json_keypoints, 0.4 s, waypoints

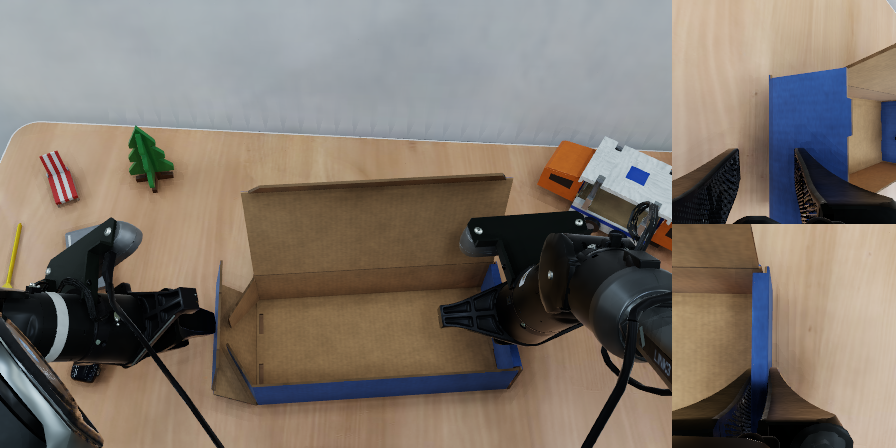R 267 -135 43, 28 5 -96, 14 -99 -1, 9. L 226 188 69, 37 -57 -73, 11 -76 64, 36. Camera -30 23 655, 56 4 -83, 7 -100 0
{"right": {"points": [233.5, -141.3, 158.3, 265.1, -121.0, 43.5, 269.1, -149.2, 43.1]}, "left": {"points": [182.5, 256.4, 156.9, 229.5, 166.6, 86.8, 223.2, 209.2, 50.5]}}

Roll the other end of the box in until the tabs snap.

{"right": {"points": [230.9, -141.5, 153.1, 259.9, -126.1, 37.3, 262.9, -145.9, 37.1]}, "left": {"points": [183.4, 223.4, 148.3, 228.0, 127.2, 85.3, 222.1, 167.6, 45.4]}}
